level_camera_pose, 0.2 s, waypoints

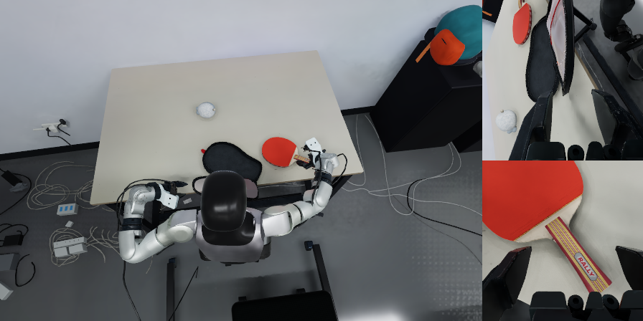R 285 1005 538, -31 80 52, 87 1 50, 86. L -221 918 355, 70 62 34, -27 68 -68, 39. Camera 1052, 0 89 46, 100 0 0
R571751384469580552587501550086 L445729339570562534473568432039

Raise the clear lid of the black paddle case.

L447731340571562534474568431038
